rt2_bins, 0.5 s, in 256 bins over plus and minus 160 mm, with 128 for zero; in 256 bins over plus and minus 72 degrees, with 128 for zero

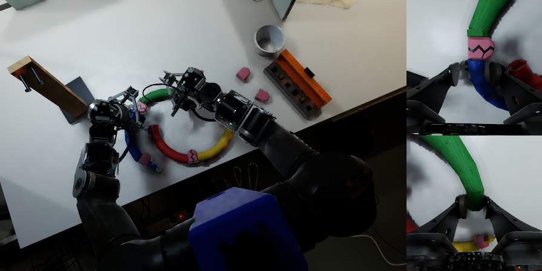R 364 -46 21, 14 9 -98, 55 -84 0, 30. L 380 137 20, 15 -21 -97, -83 -56 0, 60. Camera 93 12 919, 14 -6 -99, -41 -91 0

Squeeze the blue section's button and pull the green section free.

0 130 128 129 128 127 128 255 128 125 130 128 128 129 255
